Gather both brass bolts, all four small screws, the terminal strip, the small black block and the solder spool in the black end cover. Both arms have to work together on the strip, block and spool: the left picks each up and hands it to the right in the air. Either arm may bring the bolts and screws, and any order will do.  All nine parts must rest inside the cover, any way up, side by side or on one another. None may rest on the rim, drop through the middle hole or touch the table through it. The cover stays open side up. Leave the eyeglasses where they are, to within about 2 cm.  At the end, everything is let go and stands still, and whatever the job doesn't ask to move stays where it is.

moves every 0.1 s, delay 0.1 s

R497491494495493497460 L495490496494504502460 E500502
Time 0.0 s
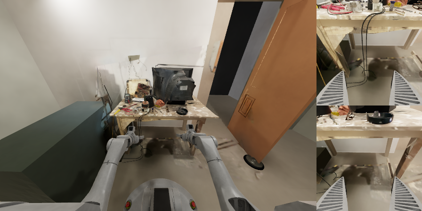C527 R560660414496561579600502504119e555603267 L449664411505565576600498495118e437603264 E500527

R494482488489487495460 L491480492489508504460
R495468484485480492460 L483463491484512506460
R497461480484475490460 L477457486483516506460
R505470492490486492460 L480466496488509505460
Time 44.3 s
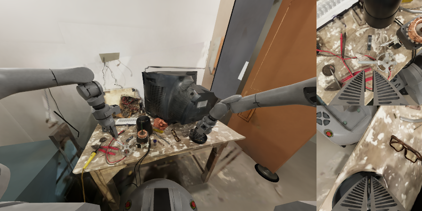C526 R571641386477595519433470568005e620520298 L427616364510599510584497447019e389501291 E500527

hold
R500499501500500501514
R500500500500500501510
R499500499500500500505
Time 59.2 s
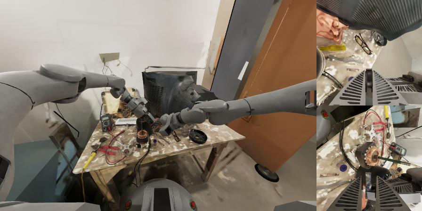C526 R490605373441568543436428527034e618526301 L496605381571569485556432453015e429505322 E500527

R499502502501500500495
R500501501501500500495
R500500500500500499493
R500501499500500499493
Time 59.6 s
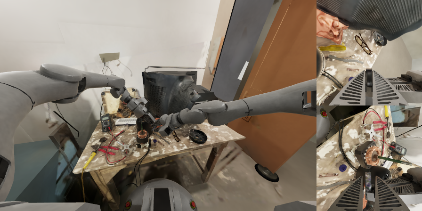C526 R489606374441568544437428527028e617527302 L496605381571569485556432453015e429505322 E500527

R500500500500500500493
R500499500500500500493
R500500499500500500493
R500500499500500500493
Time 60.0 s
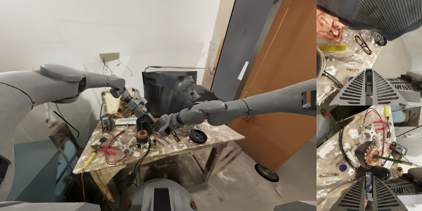C526 R489606374441568544436428527017e617527302 L496605381571569485556432453015e429505322 E500527

R500500499500500500493
R500500500500500500495
R500500500500500500495
R500500500500500500507
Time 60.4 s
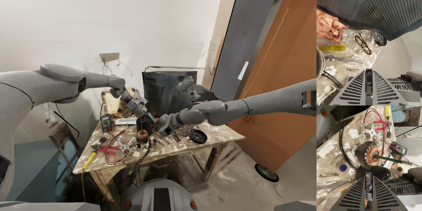C526 R489606374441568544436428527016e617527302 L496605381571569485556432453015e429505322 E500527

hold
hold
hold
L500500500500500500514
L500500500500500500512
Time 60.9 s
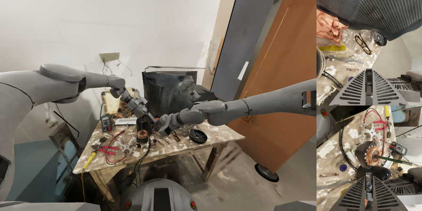C526 R489606374441568544436428527016e617527302 L496605381571569485556432453016e429505322 E500527

L500500500500500500508
hold
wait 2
L495495501
L489489503
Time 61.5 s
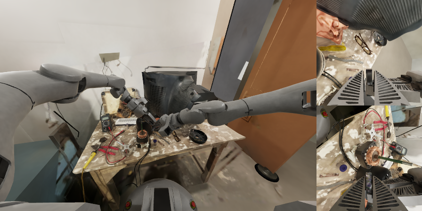C526 R489606374441568544436428527016e617527302 L496605381571569485556432453025e429505322 E500527

L486487504500501501500
L486487504501502501500
R513504501 L491490502503505502500
R526508502500500499500 L493493502504508502500
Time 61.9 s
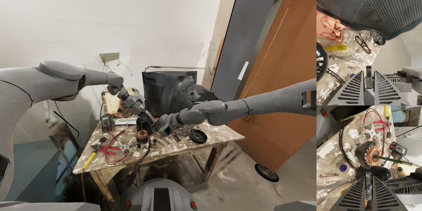C526 R490606374441568543436428527016e618527301 L491600382570569484555432451025e430503322 E500527

R542512505499500498500 L503502497504509502500
R551513509 L511511491504508502500
R560515511499502497500 L516520483508513504500
R564515510499502496500 L519524480511518505500
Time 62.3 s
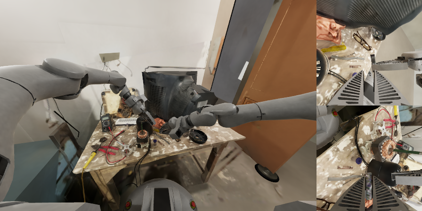C526 R506613374443570542434430528016e624528291 L493603380565573480551438440025e432502322 E500527

R566515510499501494500 L519523483514521507500
R567515510498502493500 L516522488517521509500
R567514511498502492500 L515520492518521510500
R567513512498502492500 L513518494518522509500
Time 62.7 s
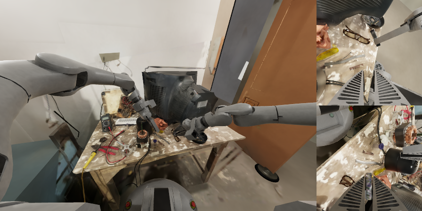C526 R528619377448575540430435530016e629529281 L499612374553582479539454420025e431499321 E500527

R567512514497501492500 L511518497516523509500
R566511516496501492500 L510518497515524508500
R560510518495502491500 L511518498513526507500e514502503
R553509519495501491500 L510518498511527507500e516505504
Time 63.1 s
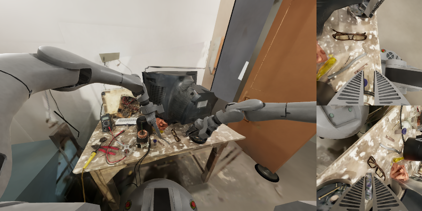C526 R557626382459583537423447535016e630529278 L503620374534593486511481402025e435495321 E500527

R538509519495501492500 L510519496509526507500
R530512518494501493500 L509519495508527507500
R515519513495500495500 L509517496507527508500
R507524510497500497500 L508516498507527508500
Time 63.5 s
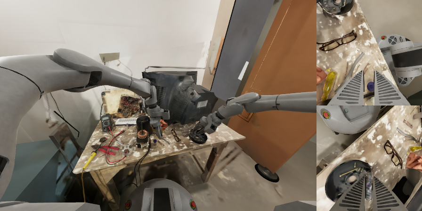C526 R572630390468590531419457539016e627526287 L506627373519597489475494403025e443497322 E500527

R498523506 L508516500507527508500
R497520505 L507517500506527508500
R497515504 L507519499505524507500
R498512503 L506522498505520506500
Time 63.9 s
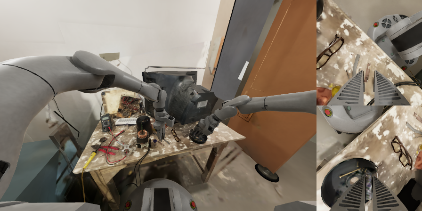C526 R572638392470591529418460540016e624527292 L508633373505600494442498419025e453499323 E500527

R499506502 L503520498503512504500
R500503502 L503516499501505502500
R500501502 L501509501
L501504501e497504502
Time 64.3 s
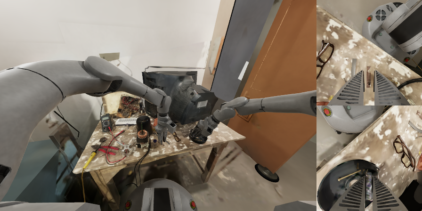C526 R572640392470591529418460540016e623528294 L509640373499600497431497428025e459502323 E500527

L500501502e495502501
L498502501
L497501501
L498501501
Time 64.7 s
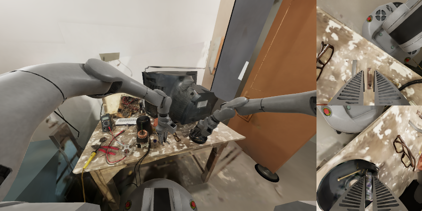C526 R571640392470591529418460540016e623528294 L510640373500600497430497428025e458503323 E500527

L498500501
hold
hold
hold
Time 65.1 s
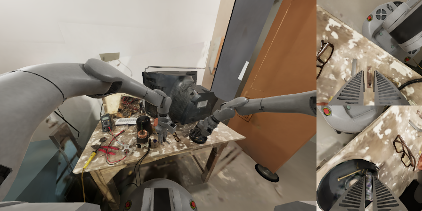C526 R572640393470591529418460540016e623528294 L509640373499600497431497428025e458504323 E500527

hold
L500506500
L500512499
L501512500
L501509500
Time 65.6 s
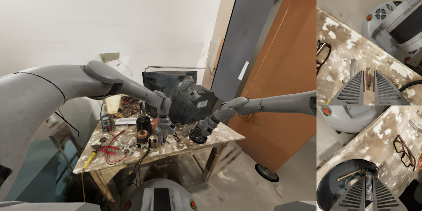C526 R572640393470591529418460540016e623528294 L509643372499600497431497428025e458505324 E500527

L501505501
L501504501
R500500500500500499514 L501502502501500499495
R500500500500500499509 L501502502501500499495
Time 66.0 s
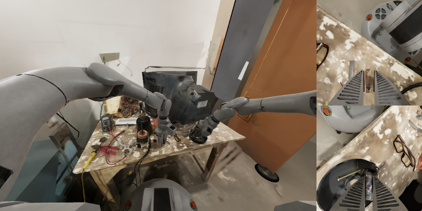C526 R572640393470591530418460540018e623528294 L509644372499600497431497428024e459506324 E500527

L500502502501500500493
L501500503501500499493
L501500502501500499493
L500500501500500500494
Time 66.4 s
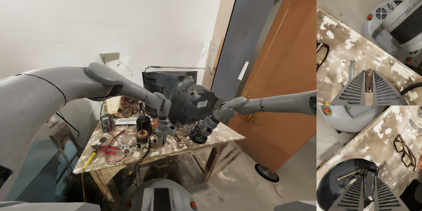C526 R572640393470591530418460540025e623528294 L509645372500600497431498428014e458506324 E500527

L501500502500500500495
L501500502500501500495
L501500500500501500495
L501500499500500500495
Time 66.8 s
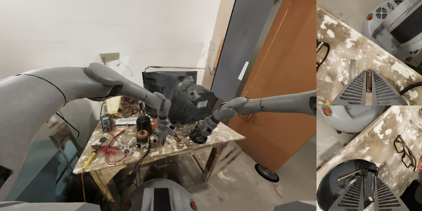C526 R572640393471591529418460540025e623528294 L509644373500600497431498428011e458506324 E500527

R502488497 L501489503499498499507
R504477494 L500478507498495498500
R500474491503500502500 L499471512493485496500
R494476489504500504500 L498471513489477494500
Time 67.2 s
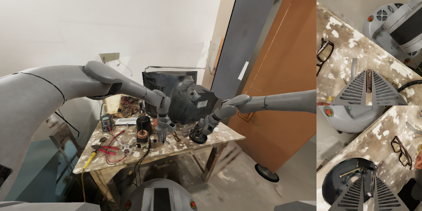C526 R572635391471591530417460540025e625527291 L509639374501600494435496424011e457505324 E500527

R485479486507500505500 L496477513488473493500
R476479485509499506500 L495482511488472493500
R462480482509499507500 L494484509487472493500
R455480482509499507500 L494484508487471493500
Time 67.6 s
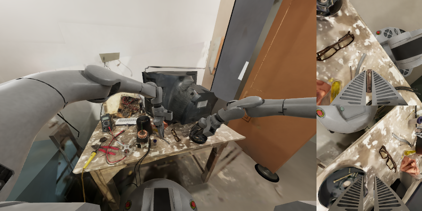C526 R564626385464585538420451534025e630528279 L508629378516597481465487407011e455507325 E500527

R448480482508499508500 L493485507487471493500
R446480484508500508500 L493484506487471493500
R444481486508500507500 L492484505486472493500
R443484485507499507500 L491484504486472493500
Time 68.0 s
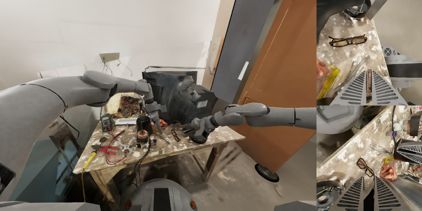C526 R543617380455576548425439527025e632531272 L506623381535590474501472404011e452510325 E500527

R443486485506499507500 L491483504487471493500
R443486485505499506500 L490482504487471493500
R445487486504499504500 L489481503487472493500
R446487487503498503500 L488479503487472493500
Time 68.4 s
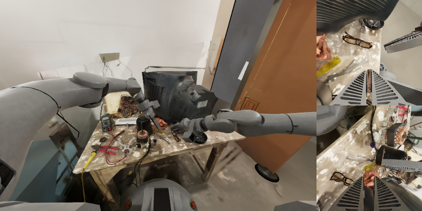C526 R521610375449567554431431521025e630531275 L504615382554580475532453418011e443511325 E500527

R453489489502498502500 L487480502488475494500
R459493488501499502500 L486481501490479495500
R468496490 L491488501494488497500
R473498491500499501500 L494496500498496499500
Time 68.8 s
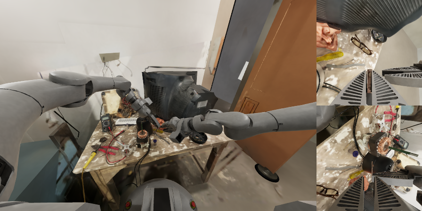C526 R505604373447563556433428517025e627530287 L501609383567572483549439438011e431509323 E500527

R485500494
R495503495
R500503498 L501498500
R500503498 L501498500
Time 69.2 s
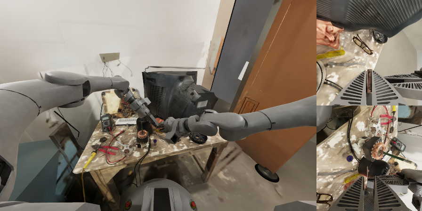C526 R499603371446562556433427515025e624530292 L499608383568572484551438440011e429509322 E500527

R500503498 Le503496500
R500503498 Le504496501
R500502499 L501498503
hold
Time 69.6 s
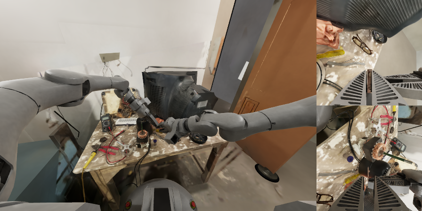C526 R499603371446562556433427516025e624530292 L499607382568571484551438441011e429508322 E500527

hold
hold
hold
hold
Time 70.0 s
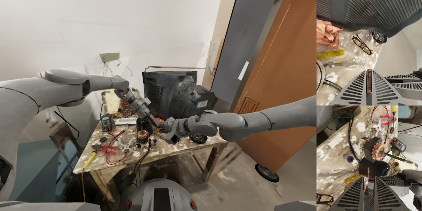C526 R499603370446562556433427516025e624530292 L499608383568571484551438440011e429508322 E500527

hold
hold
R494507507
R487514514
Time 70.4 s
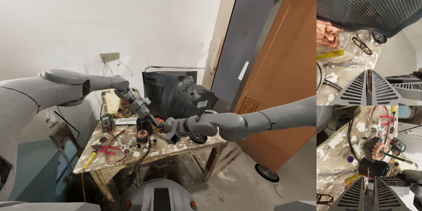C526 R498604371446563556433427516025e623530293 L499608383568571484551438441011e429508322 E500527

R487515514
R490512509
R494508506500501499500
R495505506
